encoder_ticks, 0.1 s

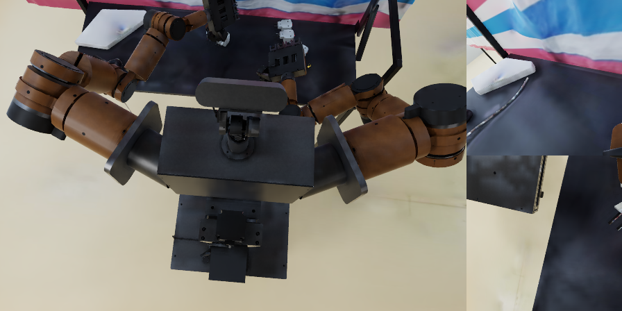R joints 144 -93 -12 83 -19 -110 -89, 390 -144 82, -5 -16 -99, -87 50 -4, 37, tips -94 -74 149, -104 -124 151, -69 -128 147, -37 -90 43, -19 -109 35. L joints -115 -89 -89 78 -30 -36 -103, 608 150 85, 26 60 -76, 95 -30 8, 64, tips -96 71 151, -113 138 155, -88 156 152, -36 90 44, -19 110 34. Camera -296 -2 1281, 27 1 -96, 8 -100 1
3687,990,1911,2995,1828,799,1035,37,-94,-74,149,-104,-124,151,-69,-128,147,-37,-90,43,-19,-109,35,745,1035,1032,2939,1711,1640,877,64,-96,71,151,-113,138,155,-88,156,152,-36,90,44,-19,110,34

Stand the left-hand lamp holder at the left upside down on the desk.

3684,991,1891,3010,1846,790,961,35,-95,-73,150,-104,-124,151,-70,-129,147,-37,-90,43,-19,-109,35,745,1035,1032,2939,1711,1640,877,63,-96,71,151,-113,138,155,-88,156,152,-37,90,43,-19,110,34
